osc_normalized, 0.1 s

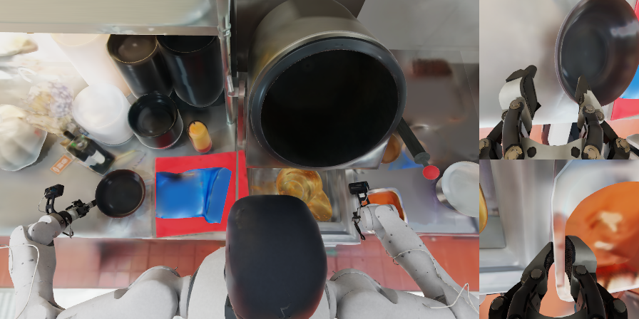R 284 -442 49, 23 -17 -96, 14 -97 21, 13. L 282 630 90, 57 -22 -79, 21 -89 40, 46. Camera 74 49 1256, 33 0 -94, 2 -100 1

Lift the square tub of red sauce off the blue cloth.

[-0.004, -0.002, 0.000, 0.000, 0.000, 0.000, 0.27, 0.000, 0.000, 0.000, 0.000, 0.000, 0.000, 0.23]
